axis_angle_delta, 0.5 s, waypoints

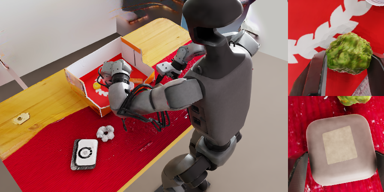R 228 -18 13, 8 63 -77, 99 -13 -1, 53. L 311 143 32, 12 -23 -97, -84 -54 2, 30. Camera -285 519 860, 48 -41 -77, -66 -75 0

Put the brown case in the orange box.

right position: -0.3 -1.1 2.5; rotation: 0.60 -0.11 0.79 0.6; gripper: 1.2
left position: 0.1 0.2 0.2; rotation: 0.21 -0.97 -0.09 1.0; gripper: 4.5
